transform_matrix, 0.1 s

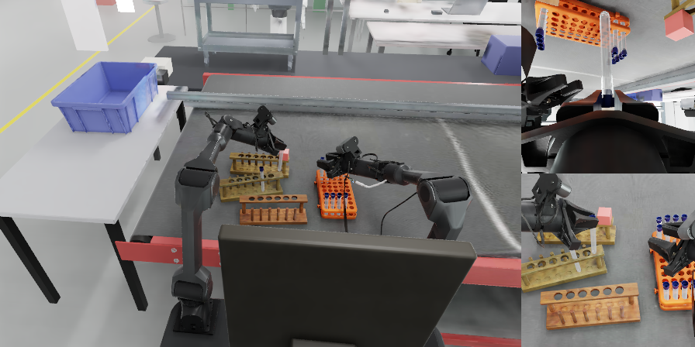R 418 -106 208, 66 69 -28, -72 69 -1, 31. L 444 44 253, 32 -80 -51, 93 38 -1, 14. Camera -548 135 927, 78 -2 -63, -2 -100 0
right matrix: -0.187 -0.725 0.663 0.418 -0.214 0.689 0.693 -0.106 -0.959 -0.012 -0.284 0.208; gripper: 0.031
left matrix: -0.202 0.925 0.321 0.444 0.468 0.379 -0.798 0.044 -0.860 -0.011 -0.510 0.253; gripper: 0.014

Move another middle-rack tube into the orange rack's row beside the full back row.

right matrix: -0.229 -0.694 0.683 0.423 -0.210 0.720 0.661 -0.112 -0.950 0.008 -0.311 0.199; gripper: 0.032
left matrix: -0.193 0.919 0.345 0.458 0.456 0.395 -0.798 0.003 -0.869 0.003 -0.495 0.250; gripper: 0.008
